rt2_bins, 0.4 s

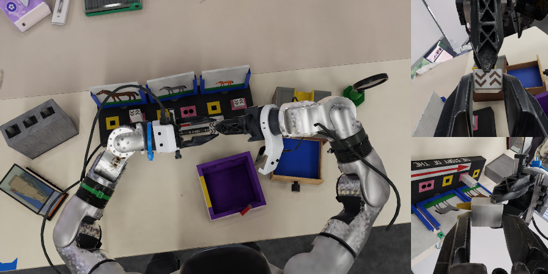R 304 -43 205, 19 78 -59, -34 62 71, 28. L 304 -21 202, 7 -100 -4, -92 -5 -39, 24. Camera 70 17 958, 28 -3 -96, -11 -99 0

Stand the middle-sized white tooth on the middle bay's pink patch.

0 129 127 127 128 128 128 255 129 128 128 127 129 128 255
